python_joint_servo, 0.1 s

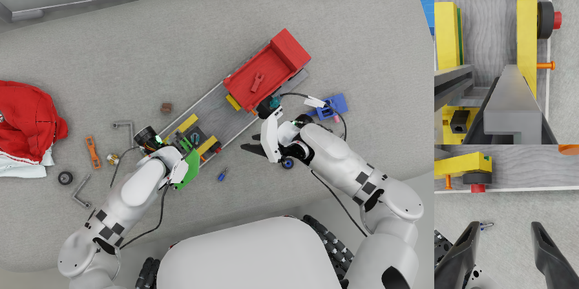R joints -36 -40 49 2 78 -4 46, 279 -89 77, 23 60 -76, 42 -77 -48, 35. L joints -50 29 -63 5 -46 -11 53, 286 40 76, 24 -44 -87, -89 -46 -1, 10. Camera 204 9 1023, 9 -3 -100, -22 -97 1
right.servo_j([-0.635, -0.701, 0.857, 0.029, 1.353, -0.066, 0.798])
right.gripper.move(0.035)
left.servo_j([-0.865, 0.500, -1.091, 0.084, -0.801, -0.195, 0.934])
left.gripper.move(0.010)

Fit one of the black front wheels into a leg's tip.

right.servo_j([-0.635, -0.701, 0.857, 0.029, 1.353, -0.066, 0.799])
left.servo_j([-0.863, 0.466, -1.070, 0.109, -0.777, -0.203, 0.942])
left.gripper.move(0.000)
